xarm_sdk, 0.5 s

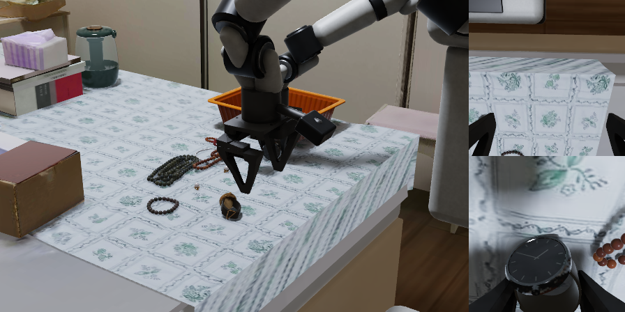R 463 -149 19, 0 -1 -100, 99 12 0, 46. L 213 271 176, -2 -1 -100, -4 100 -1, 89. Camera -327 1080 616, 54 -74 -39, -81 -59 0
right.set_servo_cartesian([463.0, -149.3, 18.7, -179.9, 0.4, 96.9])
right.set_gripper_position(437)
left.set_servo_cartesian([212.7, 271.4, 175.6, -179.3, -1.4, -177.9])
left.set_gripper_position(841)

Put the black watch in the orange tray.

right.set_servo_cartesian([463.5, -147.2, 59.6, -180.0, 0.4, 97.0])
right.set_gripper_position(0)
left.set_servo_cartesian([212.5, 271.5, 175.5, -179.3, -1.4, -177.9])
left.set_gripper_position(838)
